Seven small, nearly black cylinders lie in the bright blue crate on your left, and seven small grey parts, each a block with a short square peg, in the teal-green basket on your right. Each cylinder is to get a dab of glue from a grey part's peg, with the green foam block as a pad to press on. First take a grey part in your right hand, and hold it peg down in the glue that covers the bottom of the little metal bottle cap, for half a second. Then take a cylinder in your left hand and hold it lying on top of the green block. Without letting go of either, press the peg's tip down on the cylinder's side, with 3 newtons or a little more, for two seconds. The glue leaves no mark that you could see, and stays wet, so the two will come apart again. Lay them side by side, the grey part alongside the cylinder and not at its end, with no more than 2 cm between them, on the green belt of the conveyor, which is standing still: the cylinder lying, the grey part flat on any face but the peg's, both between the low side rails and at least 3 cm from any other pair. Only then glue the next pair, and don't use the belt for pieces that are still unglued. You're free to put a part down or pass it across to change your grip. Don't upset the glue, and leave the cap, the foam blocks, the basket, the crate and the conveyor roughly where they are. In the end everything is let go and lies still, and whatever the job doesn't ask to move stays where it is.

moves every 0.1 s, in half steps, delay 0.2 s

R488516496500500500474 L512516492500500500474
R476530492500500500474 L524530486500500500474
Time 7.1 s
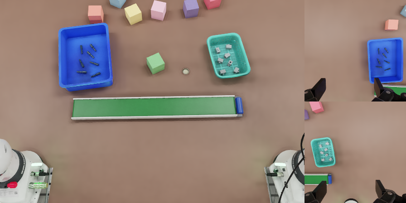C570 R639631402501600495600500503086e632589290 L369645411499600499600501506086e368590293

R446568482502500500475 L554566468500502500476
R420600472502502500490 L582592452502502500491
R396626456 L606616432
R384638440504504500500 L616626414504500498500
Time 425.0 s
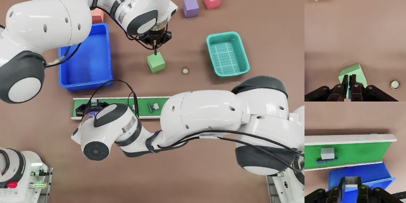C570 R434738336476571566403489477023e558638287 L499731396499600505600501503008e414621320

R480532488508482486490 L502508502
R486518490506488492490 L502512502
R486508488504490494490 L504514504
R486496490504490496490 L504512506
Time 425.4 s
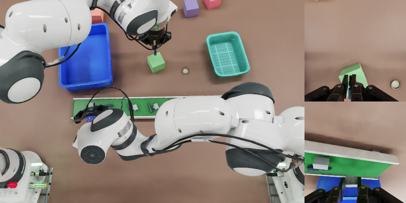C570 R432746335476572566405497468023e555645287 L499731396499600505600501503008e414621320

R486488490504490496490 L506510506
R486484490504490496490 L508508508
R486484490504492496490 L508506508
R486484490504492496490 L508506508
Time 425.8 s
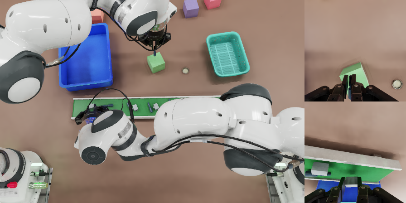C570 R432747335476572566405498468023e555647287 L499732395498600504600502503008e414621320

R486486488504492496490 L508506508
R490488490504492496490 L508506508
R494494494 L506508506
L504508506
R502498504 L504508504
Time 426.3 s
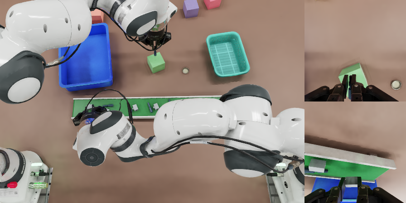C570 R430746333475571565407500464023e554647287 L499732396499600505600501503008e414621320

R502498504 L502506504
L502504504
L502502504
L502500504
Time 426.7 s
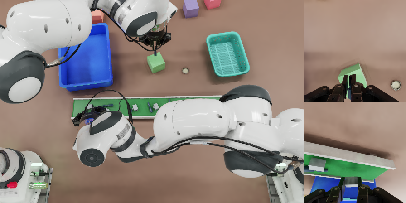C570 R430746334475571566407500464023e554647287 L499733396499600505600500503008e414621320

L502498504
L502498504
L502498504
hold
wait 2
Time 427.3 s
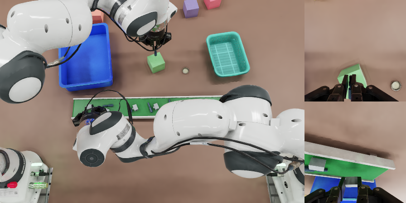C570 R430746334475571566407500464023e554647287 L500733396500600505600500503008e415621320

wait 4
R500502500
R498504500
R494510500
R490514500
R486518498
R484520498
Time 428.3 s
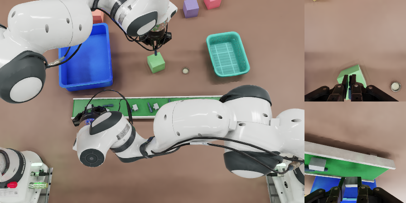C570 R430746334475571566407500464023e554647286 L500733397500600505600500503008e415622320

R484520498
R484518498
R486518500
R488518500
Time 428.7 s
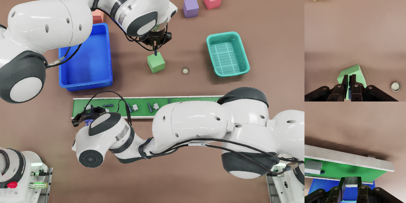C570 R429748334475570567407500464023e553650286 L500733397500600505600500503008e415622320

R490516500
R492516498
R494512498
R496510496
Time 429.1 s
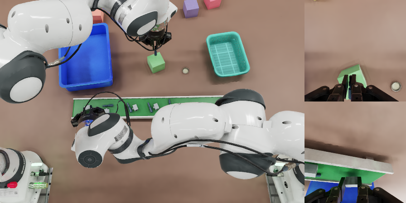C570 R428749334474570567407500464023e553652286 L500733397499600505600500503008e415622320

R498508496496500498517
R498508496496500498517
R498508496496500498517
R500508496496502500510
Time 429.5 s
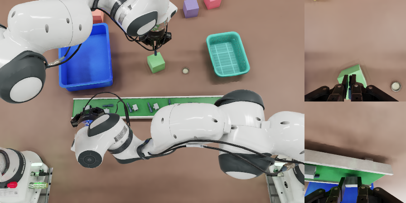C570 R427749334474570567407500464029e553653286 L500733397499600505600500503008e415622320

R500506496
R502504498
hold
hold
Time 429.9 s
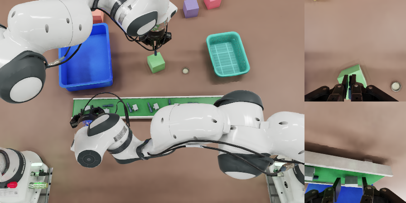C570 R427750334475570566407500464040e553654286 L500733397499600505600500503008e415622320

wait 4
R502498500
R502488500
R502480500
R508466502
R514454506496502500500
R544450516490512504500 L488500490500490500492
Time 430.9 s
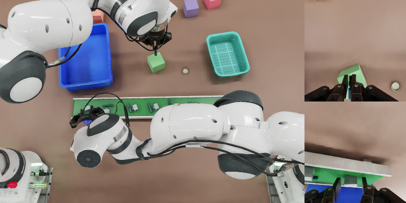C570 R427749333475571566406499465040e553653287 L500733397499600505600500503008e415622320

R576450524482520508500 L476500482498482500492
R620460536474532516500 L442502456498460500492
R650468543468540526500 L412500432498442500492
R680472547464550530500 L380498406498424496492
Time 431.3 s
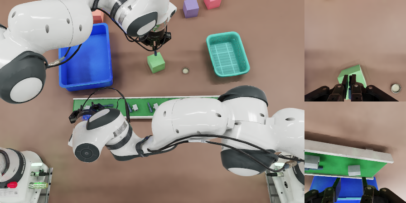C570 R429744337476573564405495471040e555648289 L499733396498600505600501509008e414621319

R700476549462556532500 L362492388498412494492
R716474549460562532500 L346490371496402492492
R722472549460564534500 L338490361496396490492
R724470549462568532500 L335492355498390488492
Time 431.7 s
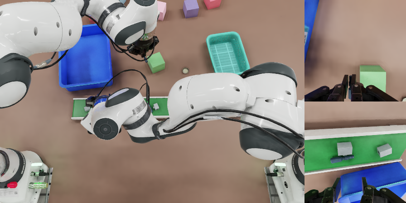C570 R448742347480580557403478496040e563631295 L484735387494600504589503546008e409612313

R724470547462570532500 L335494353498388488492
R722470545462572530500 L335494351500388486492
R718470545462574530500 L339494353500388486492
R714470545464576528500 L343494357500388486492
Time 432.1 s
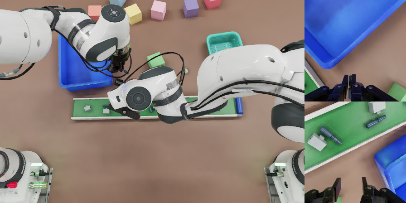C570 R476739358484587547412466533040e577615300 L460735371493600501550502586008e397599301

R710468545466578526500 L347496359502390484492
R706468543468578522540 L368510376502404486492
R702466541468578522540 L386522392504416486492
R698466539470578518540 L420534424504442488492
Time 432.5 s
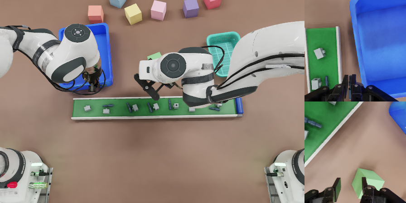C570 R505737369489593535436466569040e592604303 L437737353494600499495501600008e382591290

R696466541472576516534 L448542454504462490492
R696466543474576512523 L474534478504480492492
R696468543476576510511 L490524492504488492492
R692468543476576506500 L498514500502494494492
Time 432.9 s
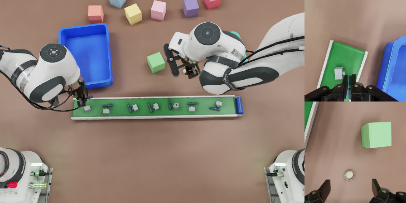C570 R536734380493597521477478595086e605598303 L424743340497600499466501594008e375589284

R690468545478576504500 L500512502502496494492
R682468545478574502500 L500510502502496496492
R674468545480572500500 L500510502502496496492
R646472539484564500500 L498510502502496496492
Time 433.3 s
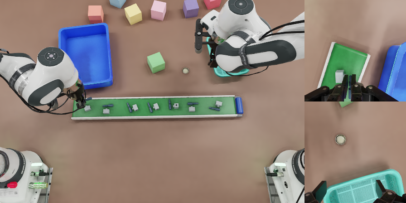C570 R564731389498599510515491598086e614595303 L424743340498600499465500594008e375589284

R618474534486556500500 L498510502502496496492
R580478522492544500500 L498510500
R554482514494534500500 L498508498
R530488504498522500500 L502504496
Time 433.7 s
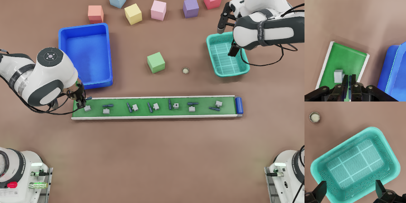C570 R582729395499600502538498592086e618594304 L424744341499600500464500593008e375589284

R518490500498516500500 L504500496
R514492498500512498500 L502498498
R512492498500512498500
R512494500500510498500
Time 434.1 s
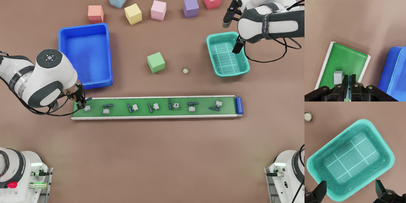C570 R586728396499600500545500589086e619594304 L424745340500600500463500593008e376589285

R512494500500510498500
R512494500502508498500
R510494500
R508494498
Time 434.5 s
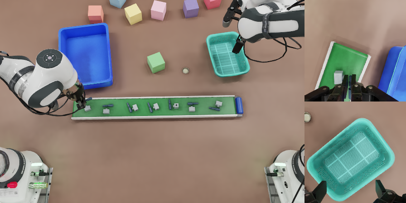C570 R587728396500600500548501588086e619594304 L424745340500600500462500593008e376589285

R504494498
R502494496
R502496496
R504498494
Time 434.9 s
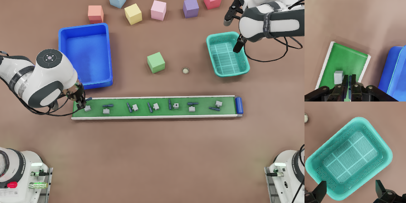C570 R587728397500600500550500587086e620594304 L424745340500600500463500593008e376589285

R504500494
R504502494
R502502496
hold
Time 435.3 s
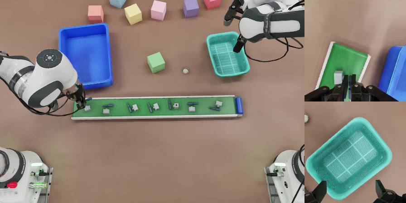C570 R587727397500600500549500587086e620594303 L424745340500600500463500593008e376589285

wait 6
L496498500
L490500498
L482502496
L474506494
L476512494
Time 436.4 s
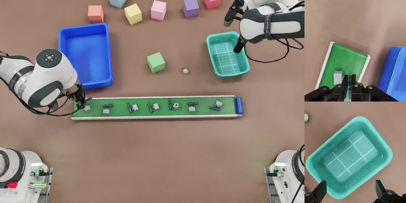C570 R588727396500600501549499587086e620594303 L423745340500600500463500593008e376589285

L480518494
L486522496
L492526498
L496528500
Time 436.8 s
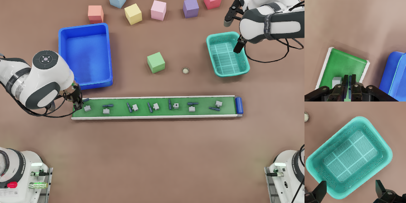C570 R588727396500600501549499587086e620594303 L420747340500600500463500593008e375589285

L498530500
L498532500
L498532500
L498528500
